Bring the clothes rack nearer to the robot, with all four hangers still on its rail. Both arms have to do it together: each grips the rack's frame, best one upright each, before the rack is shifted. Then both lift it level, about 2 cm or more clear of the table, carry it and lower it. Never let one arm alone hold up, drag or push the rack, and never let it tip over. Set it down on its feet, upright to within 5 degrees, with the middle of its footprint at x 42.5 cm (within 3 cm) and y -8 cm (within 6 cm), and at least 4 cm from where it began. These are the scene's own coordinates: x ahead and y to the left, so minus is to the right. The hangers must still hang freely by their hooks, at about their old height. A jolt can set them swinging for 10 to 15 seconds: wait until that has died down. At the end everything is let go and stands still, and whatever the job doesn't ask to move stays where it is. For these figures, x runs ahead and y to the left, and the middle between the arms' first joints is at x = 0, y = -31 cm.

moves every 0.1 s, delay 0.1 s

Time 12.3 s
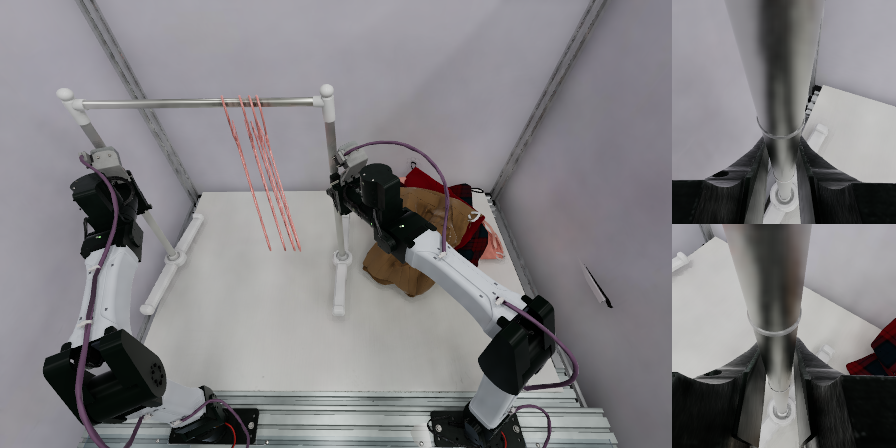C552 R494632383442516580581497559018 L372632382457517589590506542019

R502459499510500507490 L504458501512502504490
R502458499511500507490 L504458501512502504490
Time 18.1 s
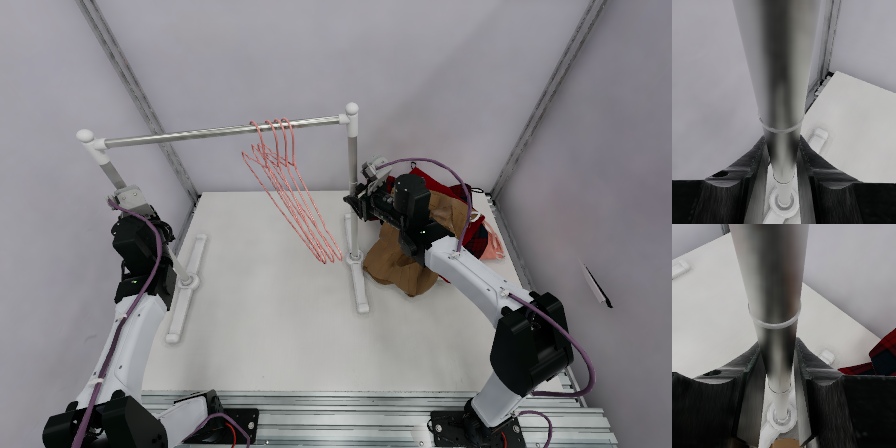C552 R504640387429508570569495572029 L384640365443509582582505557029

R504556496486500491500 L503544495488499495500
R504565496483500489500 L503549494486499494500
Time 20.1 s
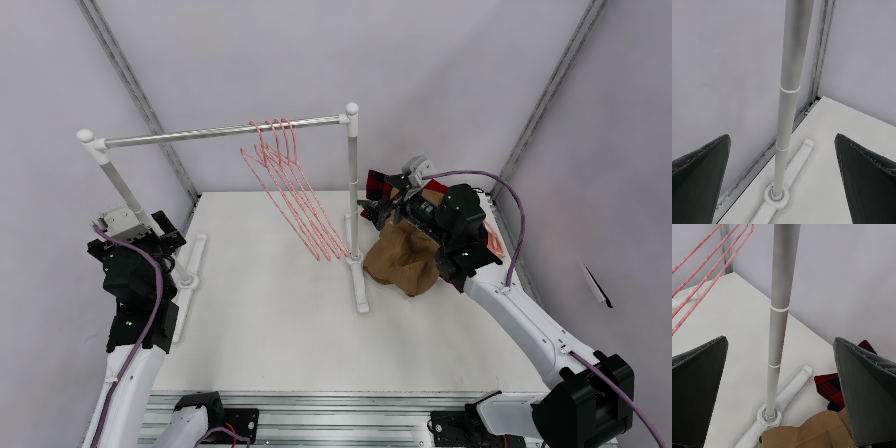C552 R518620372428490569570487570084 L395626348442494581582497558084

R501588504473500489500 L502563502478500497500
R501588505473500489500 L501563502478500497500
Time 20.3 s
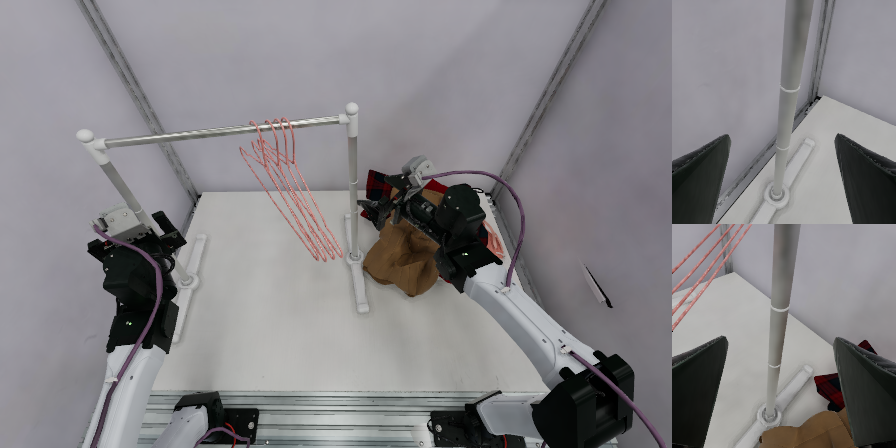C552 R518620372428490569570487571084 L395626348442494581582498558084

R501588505473500489500 L501562502478500497500
R502584504474500489500 L501562502478500497500
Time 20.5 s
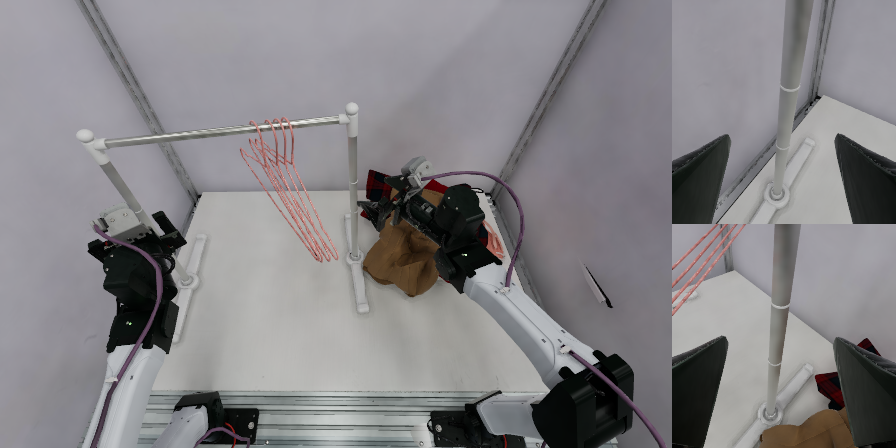C552 R518622372428492569570488571084 L395626348442494581582498558084

R502578504476500490500 L501562502478500497500
R501576503476500490500 L501562502478500497500
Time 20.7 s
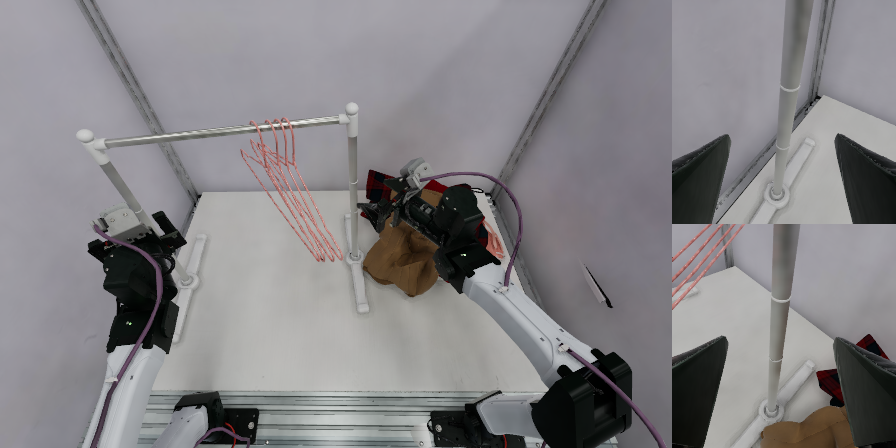C552 R518623372428493569569488571084 L395626348442494581582498558084

R501576503476500490500 L501562502478500497500
R501575503476500490500 L502558502479500497500
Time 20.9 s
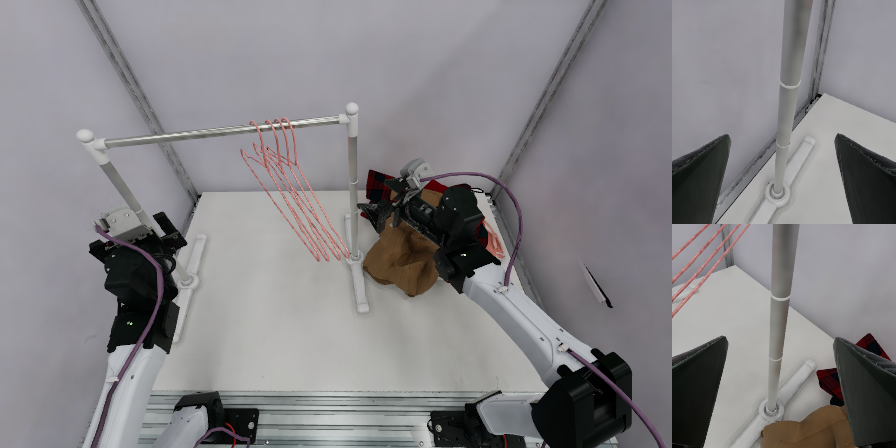C552 R518624372428493569569488571084 L395628348442496582582499558084

R501575503476500490500 L501545501483500497500
R501575503476500490500 L501529498488500498500
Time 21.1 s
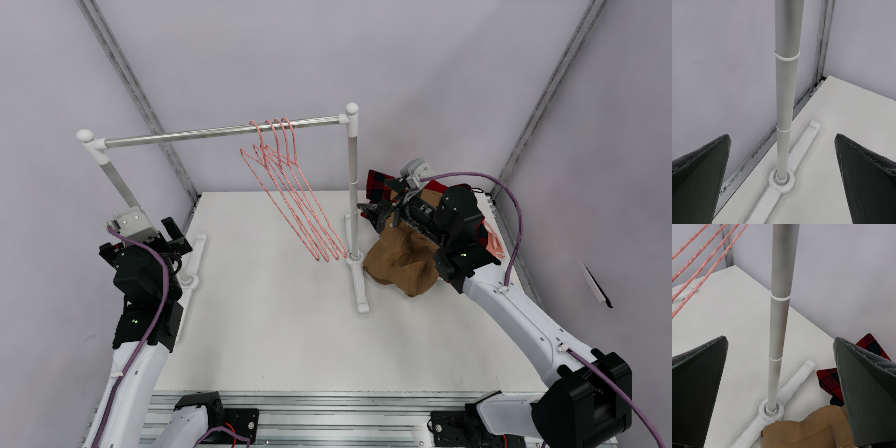C552 R518624372428493569569488571084 L395634349442502582582502558084

R501574503476500490500 L501517497493500499500
R501574503477500491500 L501515497494500499500
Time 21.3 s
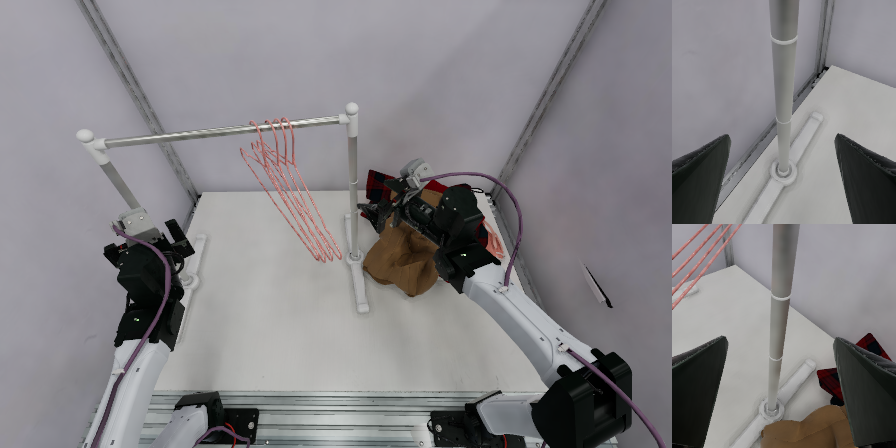C552 R518624372428494569569488571084 L395638349442506581582504557084

R501570502477501491500 L501514497494500499500
R502561500480501492500 L501514497494500499500
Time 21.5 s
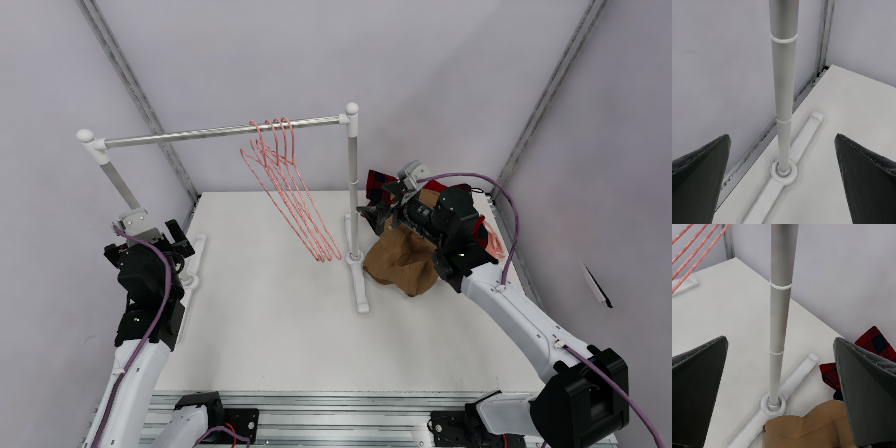C552 R518628373428497569569490572084 L395638349442507581582504557084

R502554500482500493500 L501513497494500499500
R502553500482500493500 L501513497494500499500
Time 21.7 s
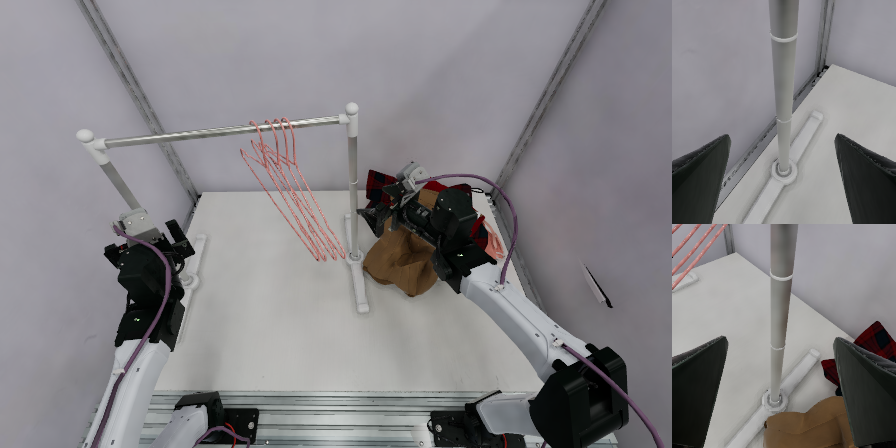C552 R518629373428498569569490572084 L395638349442507581582504557084

R502553500482500493500 L501513497494500499500
R502552500482501493500 L501513497494499499500
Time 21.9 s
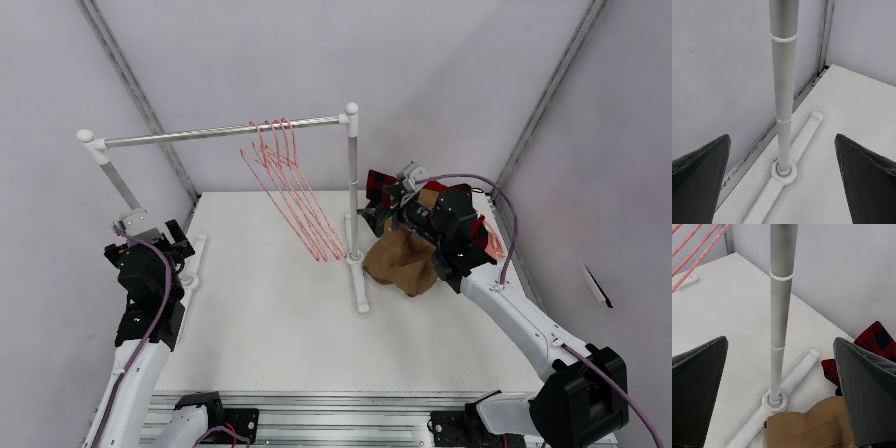C552 R518629373428498569569490572084 L395638349442507581582504557084

R502553500482500493500 L501513497494499499500
R502553500482501493500 L501512497495500499500
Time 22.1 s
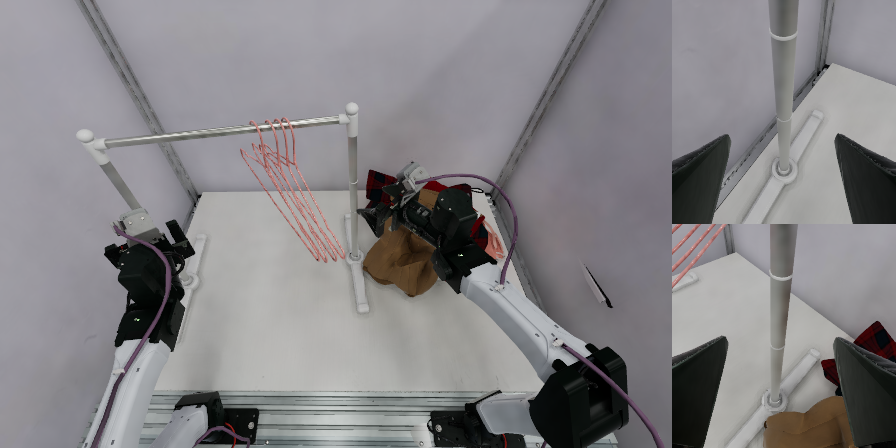C552 R518629373428498569569490572084 L395639349442507581582505557084

R502553500482501493500 L501510497495500499500
R502553500482501493500 L501510498496500499500
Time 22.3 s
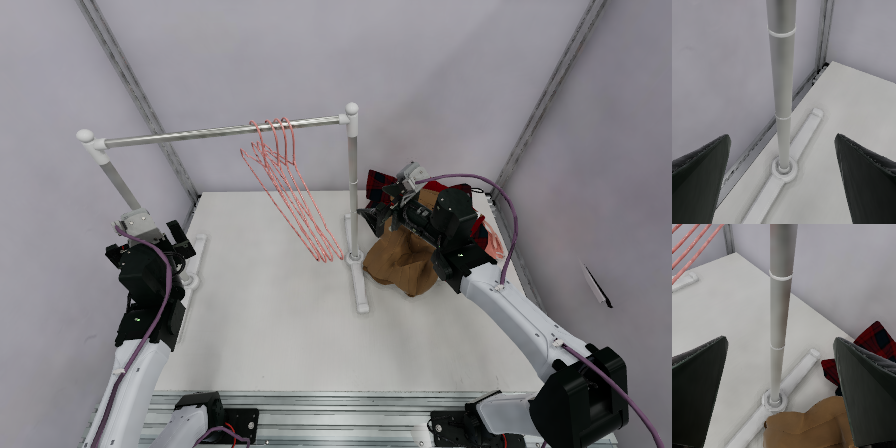C552 R518629373428498569569490572084 L395639349443508582582505557084

R502553500482500493500 L500510497496500499500
R502553500482501493500 L500509498496500499500
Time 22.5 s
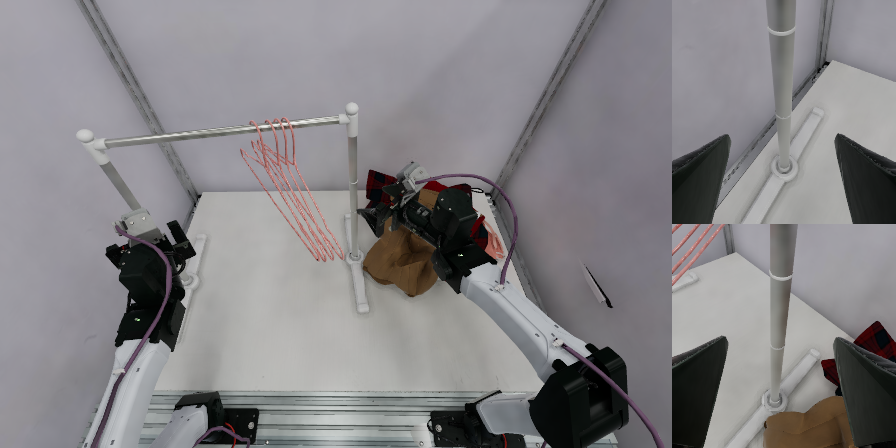C552 R518629373428498569569490572084 L395639349443508581582505557084

R502550499483501493500 L500509498496500499500
R502544498485500494500 L500509497496499499500
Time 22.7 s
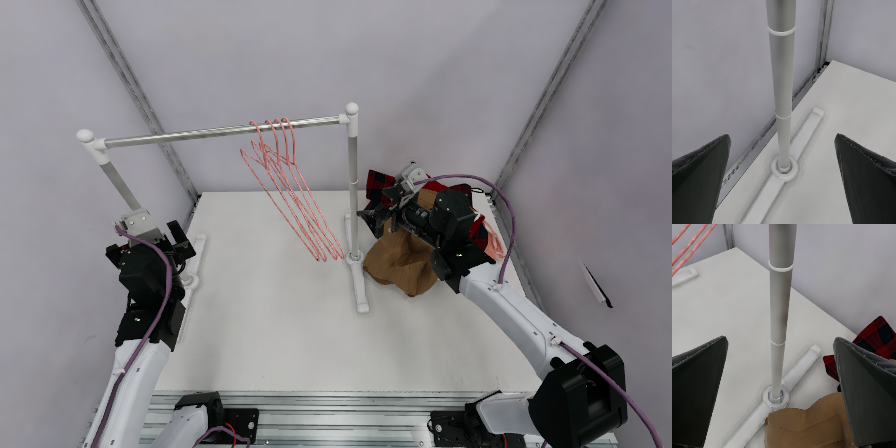C552 R518632373428501569569491572084 L395639349443508581582505557084

R502540498486500494500 L500509497496499499500
R502539498486500494500 L500509497496499499500
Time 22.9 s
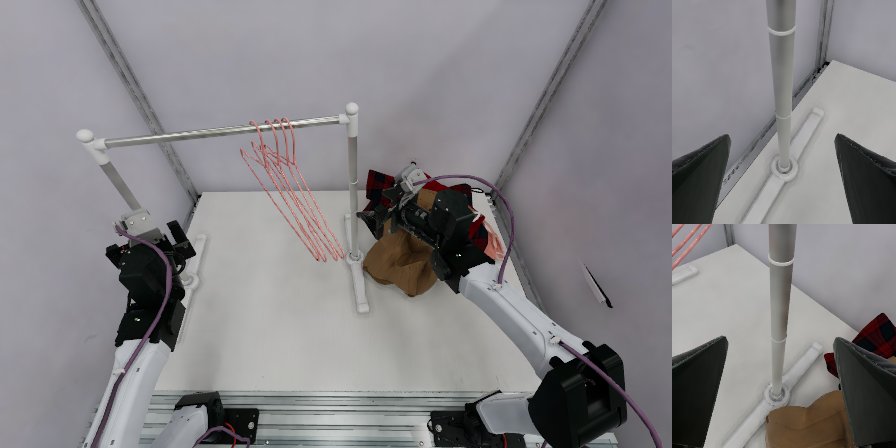C552 R518633373428501569569492572084 L395639349443508581582505557084

R502539498486500494500 L501509498496500499500
R502539498486500494500 L501509498496500499500
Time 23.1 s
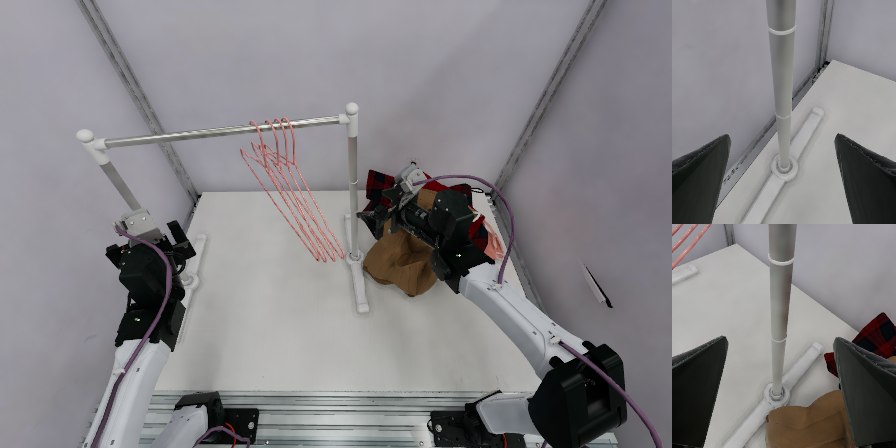C552 R518633373428502569569492572084 L395639349443509581582505557084

R502538498486500494500 L500507498497500499500
R502538498486500495500 L500506498
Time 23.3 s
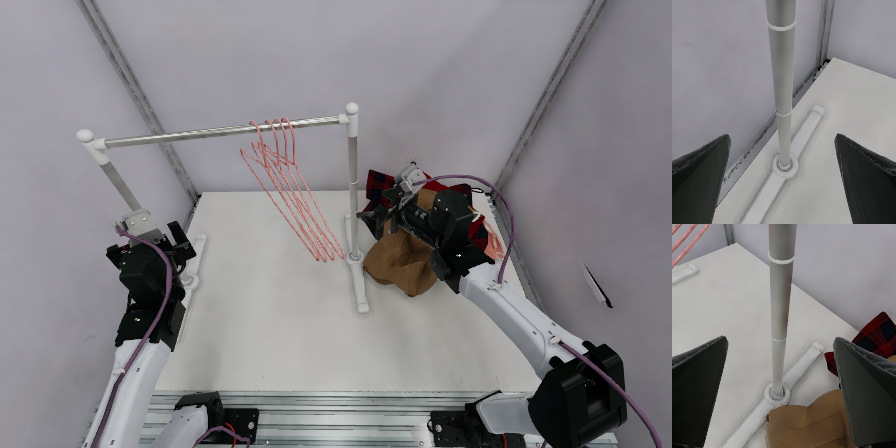C552 R518633373428502569569492572084 L395640348443510581582506557084

R502536498487500495500 L500505499
R502532498489500495500 L500505499
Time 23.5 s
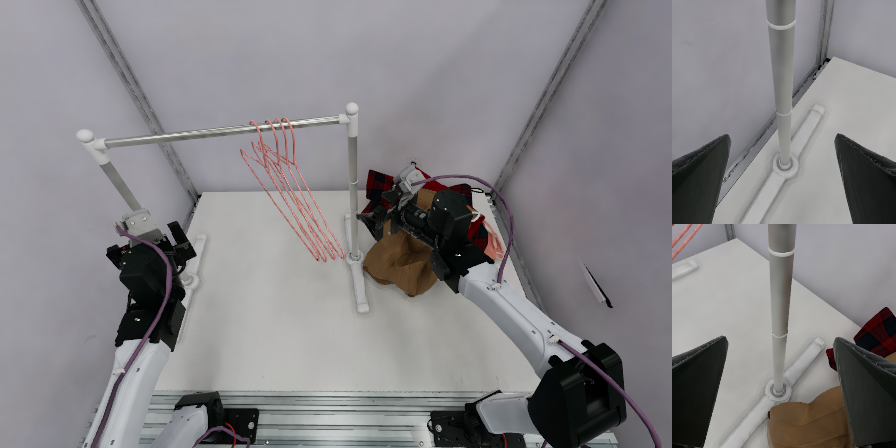C552 R518634373428504569569493572084 L395640348443510581582506557084

R502531498489500495500 L500505498
R502530498489500496500 L500505498
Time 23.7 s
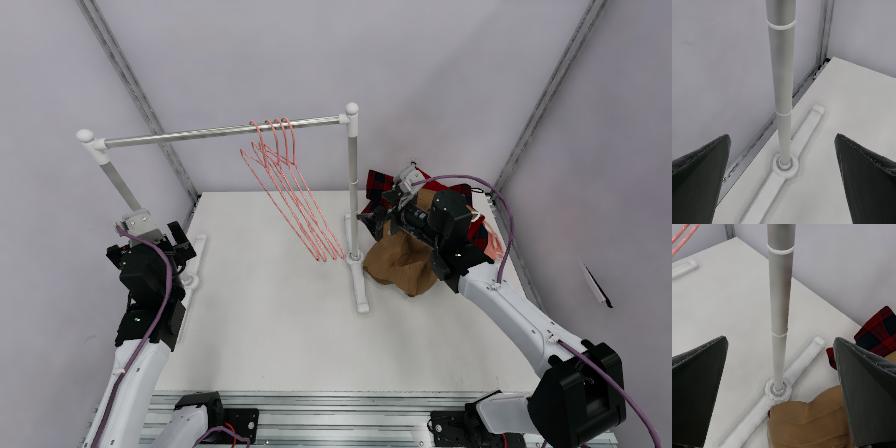C552 R518635373428504569569493572084 L395640348443510581582506557084

R502530498489500496500 L500505499
R501530498489500496500 L500505499
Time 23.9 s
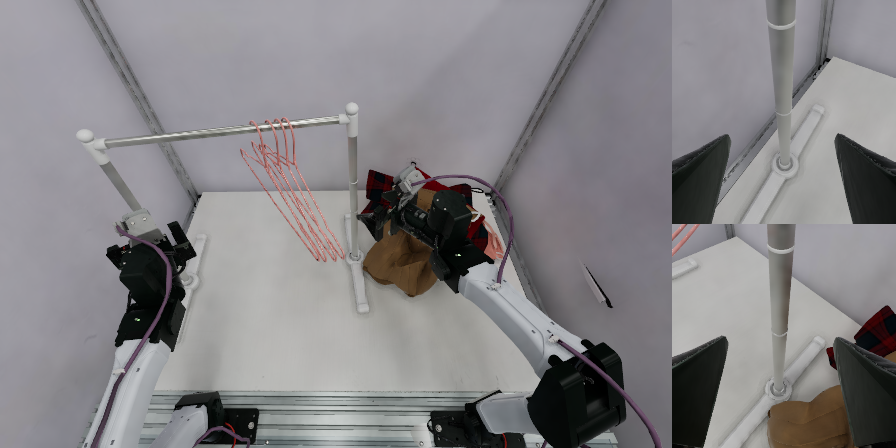C552 R518635373428504569569493572084 L395640348443510581582506557084

R501530498489500496500 L500505498
R501530497489500496500 L500505498
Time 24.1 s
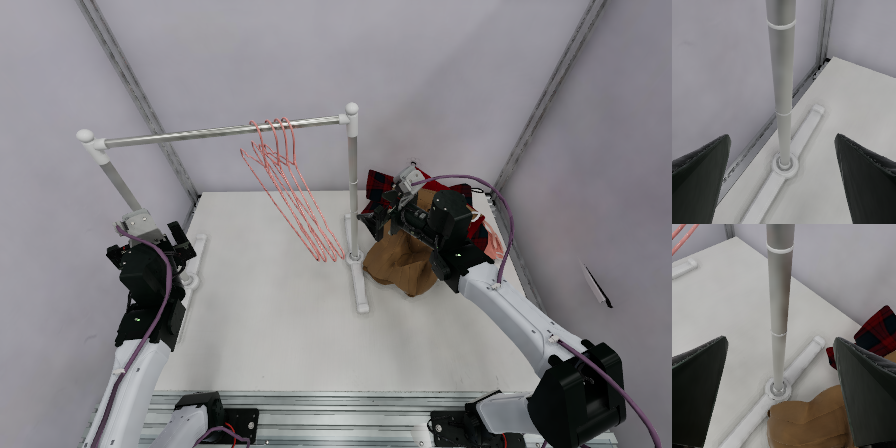C552 R518635373428504569569493572084 L395640348443510581582506557084

R501530497490500496500 L500505498
R501529497490500496500 L500505498
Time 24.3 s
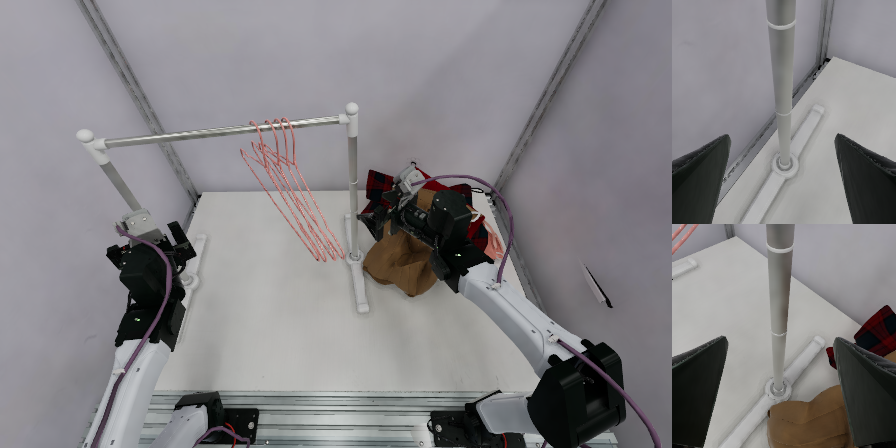C552 R518635373428504569569493572084 L395640348443510581582506557084

R501529498490500496500 L500505498
R501527498490500496500 L500505499
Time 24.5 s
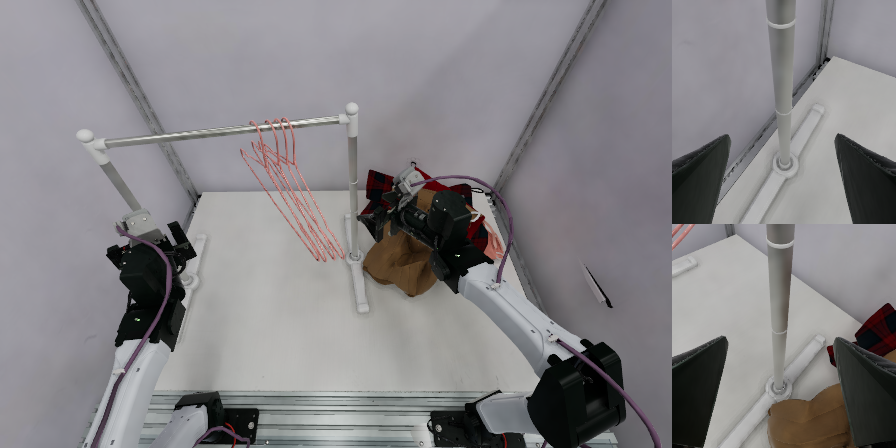C552 R518636373428505569569493572084 L396640348443510581582506557084

R501526498490500496500 L500503499
R501526498490500496500 L500502499
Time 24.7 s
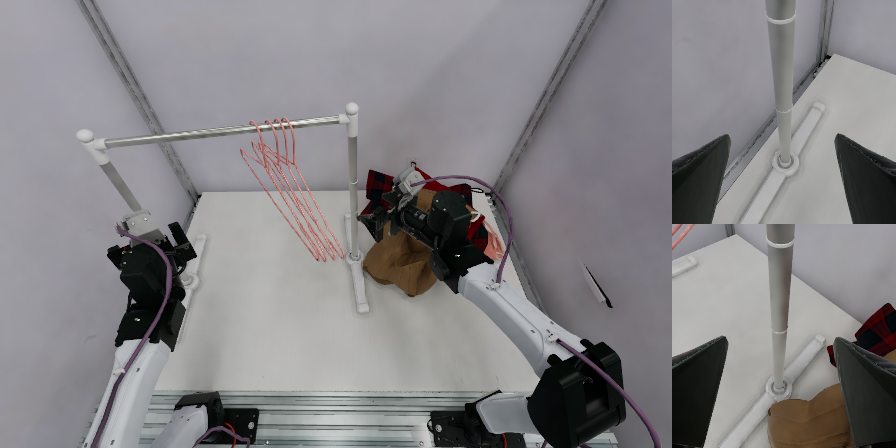C552 R518636373428505569569493572084 L396641348443511581582506557084

R501526498490500496500
R501526498490500496500
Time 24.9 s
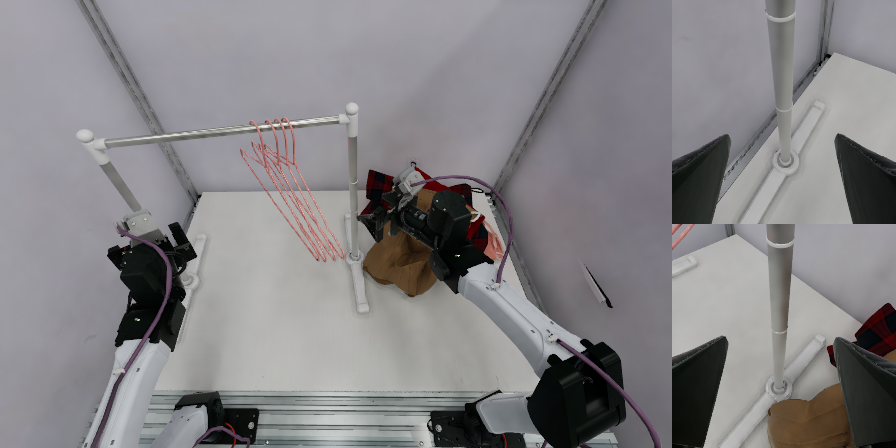C552 R518636373428505569569493572084 L396641348443511581582506557084

R501526498490500496500
R501524498491500496500
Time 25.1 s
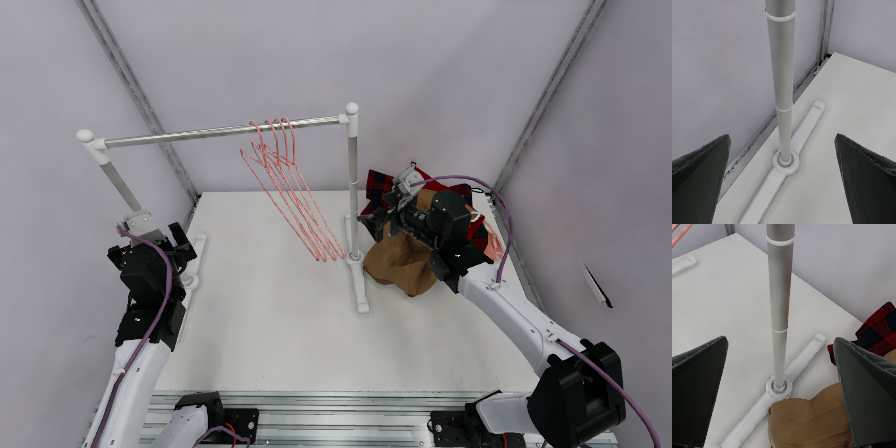C552 R518637373428506569569494572084 L396641348443512581582506557084

R501520497493500497500
R501513497495500498500
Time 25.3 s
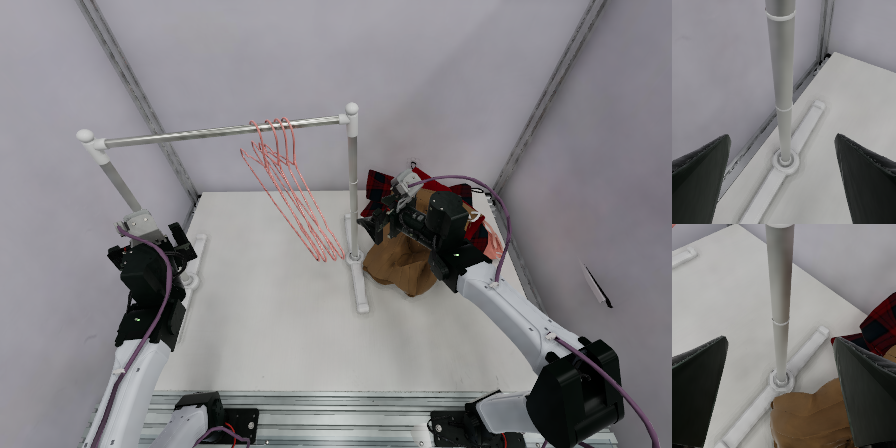C552 R518640373428510569569496572084 L396641348443512581582506557084

R501509498497500499500
R501508498497500499500
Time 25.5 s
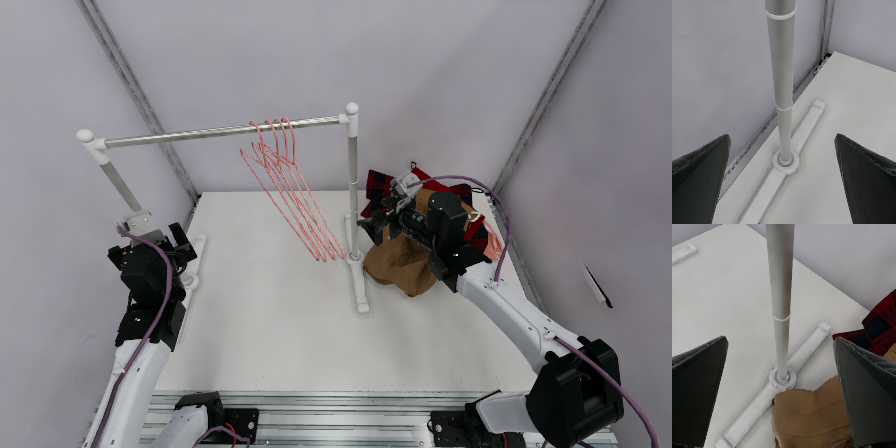C552 R518640373428511569569496572084 L396642348443512581582506557084

R501507498497500499500
R501507498497500499500
R501507498497500499500
R501507498
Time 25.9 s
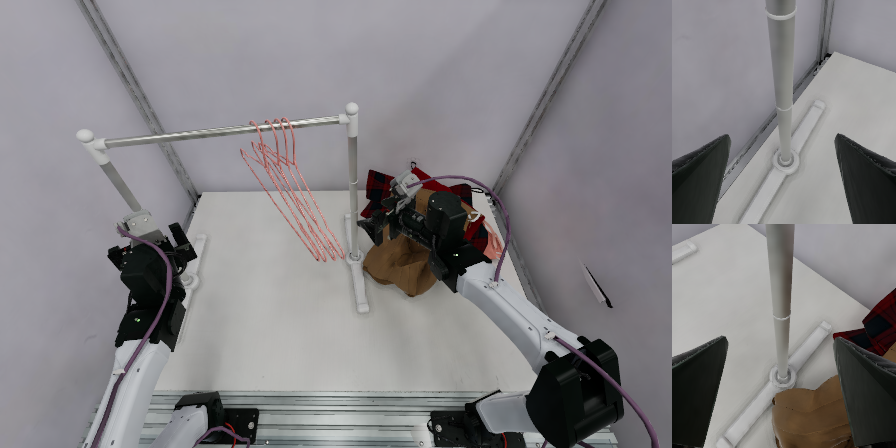C552 R518641373428511569569496572084 L396641348443512581582506557084

R501506498
R501505498
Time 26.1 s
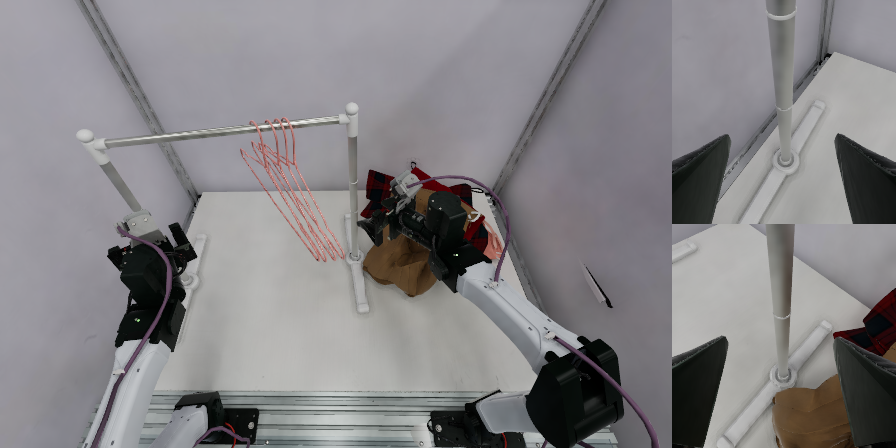C552 R518641373428512569569496572084 L396641348443512581582506557084

R501505498
R501504499
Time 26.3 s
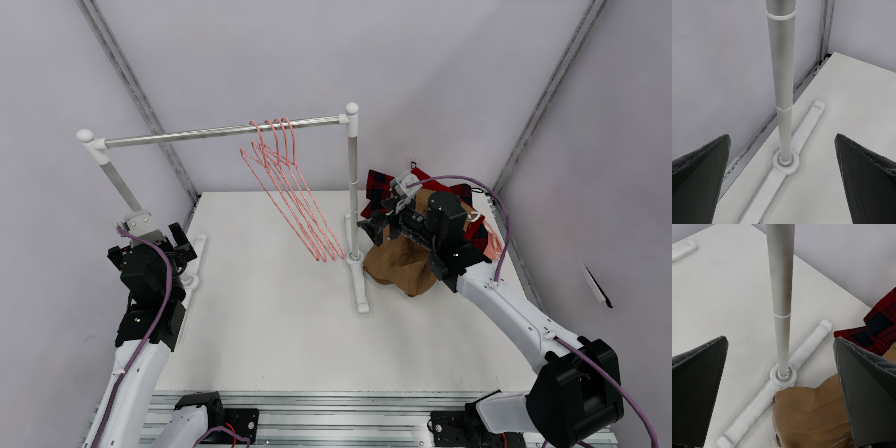C552 R518641373428512569569497572084 L396641348443512581582506557084

R501504499
R501504499
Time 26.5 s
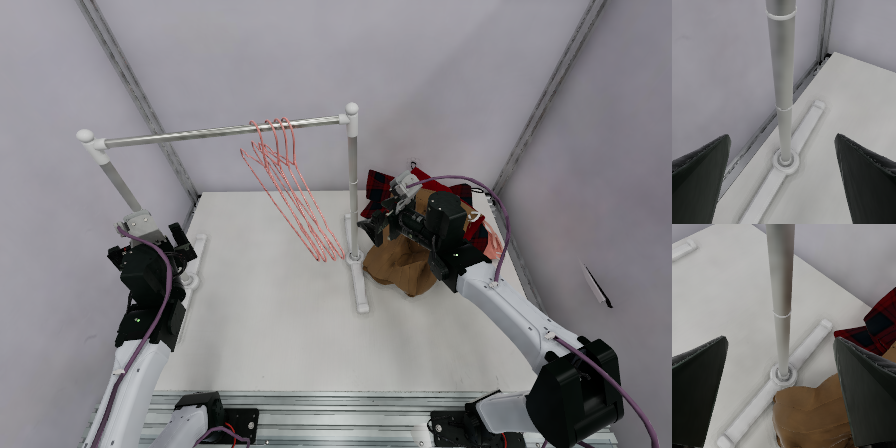C552 R518641373428512569569497572084 L396641348443512581582506557084

R501504499
R501504499
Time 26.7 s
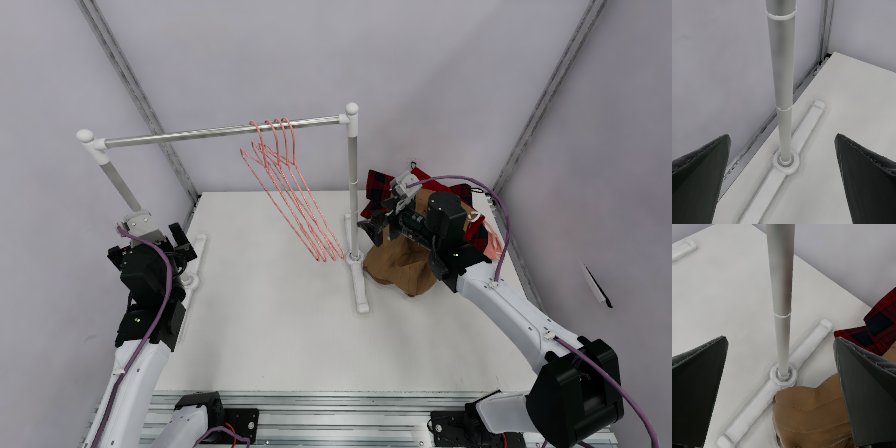C552 R518641373428512569569497572084 L396641348443512581582506557084

done
